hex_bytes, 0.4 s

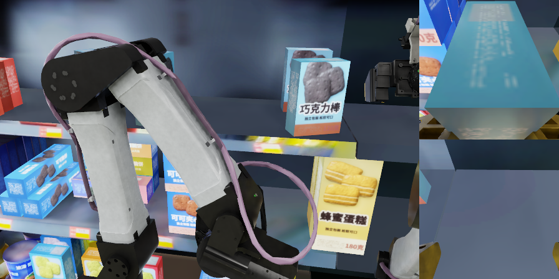R 360 168 624, 11 55 83, 99 0 -13, 94. L 42 385 533, 16 37 91, 99 -1 -17, 34. Camera 487, 0 38 93, 100 0 0

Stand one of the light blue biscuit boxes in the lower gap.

8008008008008008000008067FF80680D7F9813C20
